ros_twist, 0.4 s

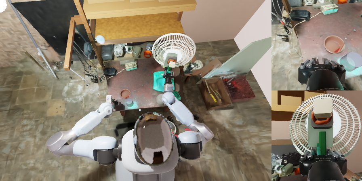R 655 -250 260, 98 -14 10, -14 -99 -1, 34. L 445 232 56, 56 -11 -82, -20 -98 0, 25. Camera -34 52 1243, 43 -1 -90, -5 -100 -2

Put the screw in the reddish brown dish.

right_twist: {linear: {x: 0.000, y: 0.000, z: 0.000}, angular: {x: 0.00, y: 0.00, z: 0.00}}
right_gripper: {position: 0.000}
left_twist: {linear: {x: 0.002, y: 0.007, z: -0.051}, angular: {x: 0.00, y: -0.01, z: 0.01}}
left_gripper: {position: 0.022}
